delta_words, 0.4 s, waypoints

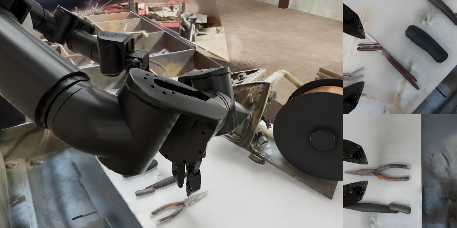R 38 580 572, -1 100 -2, -55 1 83, 34. L -99 580 851, -1 100 1, -96 -1 28, 86. Camera 641, 0 52 86, 100 0 0

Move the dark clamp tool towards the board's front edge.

R right 2 up 30 tipaway 0 open 1 L up 3 away 96 ccw 27 open 1
